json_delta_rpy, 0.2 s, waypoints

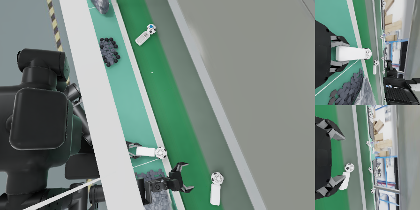R 564 -218 140, 95 16 -28, 16 -99 -5, 107. L 280 -82 33, 92 -12 -38, -13 -99 0, 48. Camera 387 -102 1158, 1 26 -97, 100 -5 0

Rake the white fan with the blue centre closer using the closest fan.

{"left": {"position": {"x": 4.3, "y": -3.1, "z": -6.7}, "rotation": {"roll": 0.0, "pitch": -1.0, "yaw": -0.3}, "grip": 0.25}}
